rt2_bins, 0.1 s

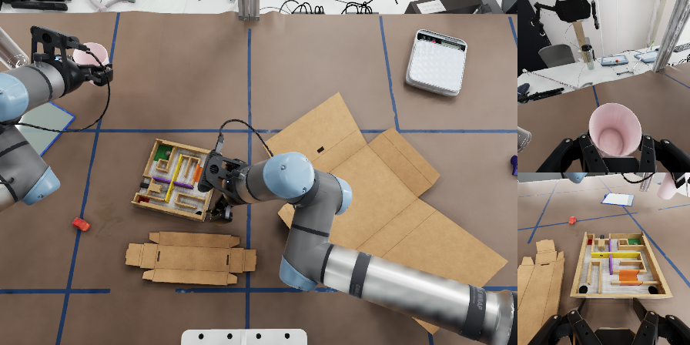R 420 78 10, 13 53 -84, 97 -23 0, 88. L 738 375 101, 75 -15 -64, -28 -96 -11, 72. Camera 189 -20 792, 35 -1 -94, -1 -100 1

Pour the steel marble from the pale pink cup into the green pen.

0 128 128 128 128 128 128 0 135 130 124 123 124 147 164
